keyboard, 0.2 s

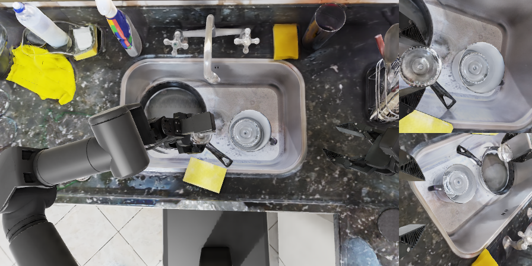R 310 736 78, -54 76 36, 54 -1 84, 67. L -45 806 97, 41 91 7, 15 1 -99, 64. Camera 1017, -6 99 13, 100 6 0

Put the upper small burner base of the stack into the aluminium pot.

L> d28 f10 w4 e3 j2 x41
